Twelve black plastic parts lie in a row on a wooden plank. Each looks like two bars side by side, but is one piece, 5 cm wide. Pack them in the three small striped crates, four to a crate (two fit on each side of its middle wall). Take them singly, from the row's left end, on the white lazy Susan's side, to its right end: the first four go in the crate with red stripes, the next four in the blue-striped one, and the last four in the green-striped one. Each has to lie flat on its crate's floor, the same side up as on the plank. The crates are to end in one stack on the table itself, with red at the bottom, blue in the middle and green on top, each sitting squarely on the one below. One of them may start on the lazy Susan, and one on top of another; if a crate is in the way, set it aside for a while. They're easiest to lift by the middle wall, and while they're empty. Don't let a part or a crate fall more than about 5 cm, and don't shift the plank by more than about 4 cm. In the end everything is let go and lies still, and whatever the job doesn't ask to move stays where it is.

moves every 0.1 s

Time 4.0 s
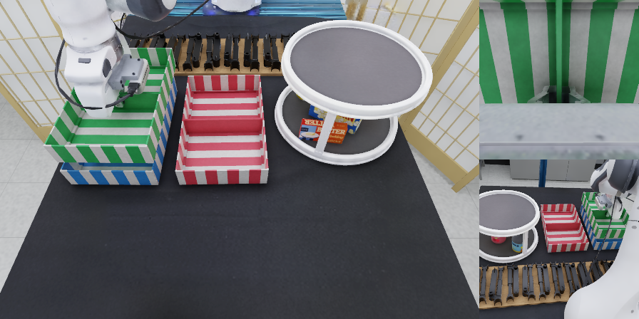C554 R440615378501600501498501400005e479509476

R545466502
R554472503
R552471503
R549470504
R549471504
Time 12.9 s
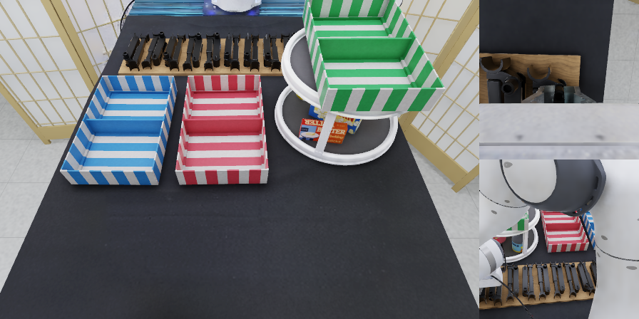C554 R593633467499599517400499499015e535491500

R500501500500500500486
R500501500500500500486
R500501500500500500486
R500492500
R500483500
R495460501
R491445502
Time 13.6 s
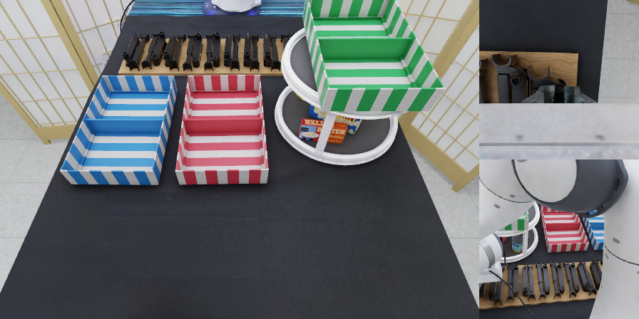C554 R593626467499599517400499499015e532488503

R469447503
R452460504
R435483505
R433494505
R432505503
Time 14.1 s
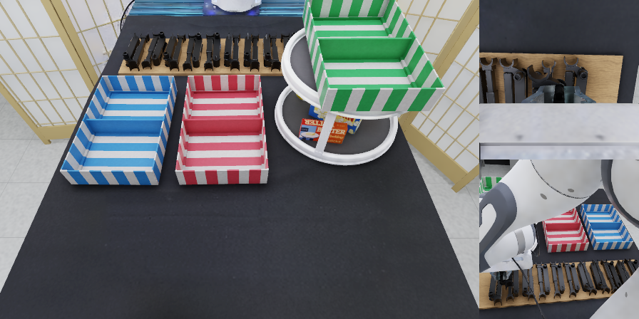C554 R568609469499598517400499499015e515477525

R434508499
R435507492
R435506486
R437503474
R441501468
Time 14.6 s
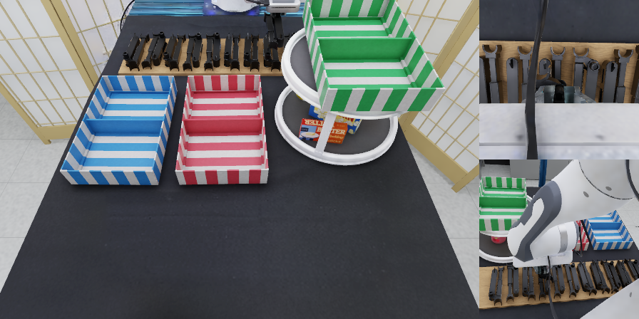C554 R534613463500599517400500499015e508475529

R448498458500493500490
R452497454501487500490
R458495447501478500490
R461494444501470500490
R467493441501468501490
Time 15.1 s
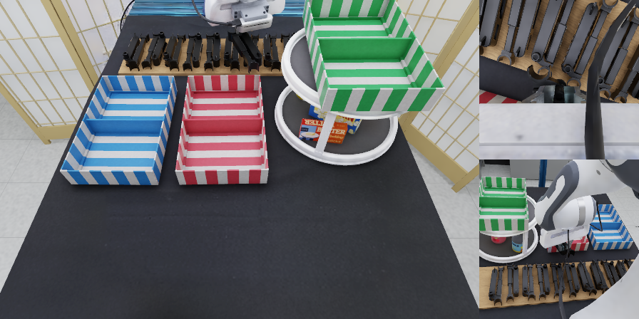C554 R507610435493599515408500462015e505479513

R469494440501467501490
R472496438501467500490
R473498437501467500490
R477501436500466500490
R479502435500466500490
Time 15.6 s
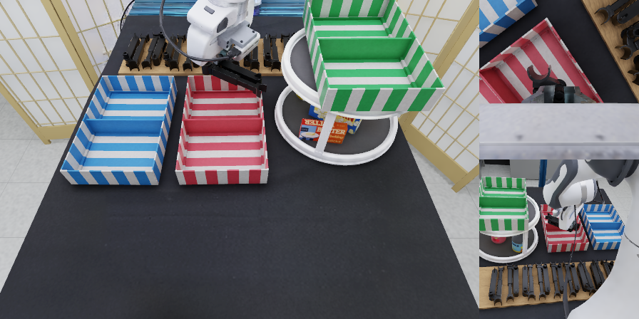C554 R493609403485598508449499414015e503488493

R482504435501467500490
R483505433501467500490
R486507433501472499490
R487508433500477499490
R489508437500487500490
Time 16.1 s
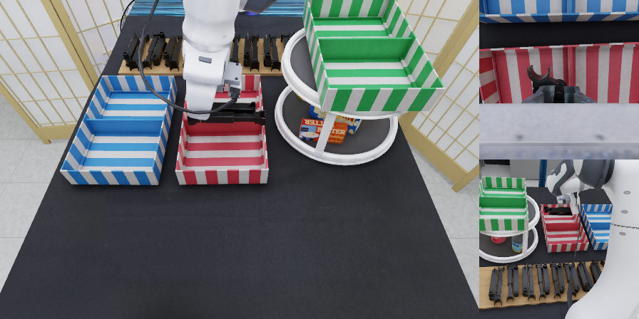C554 R484613369482598499498499400015e498505474

R492508441501495500490
R497507458
R498506472
R499502490
R500498497
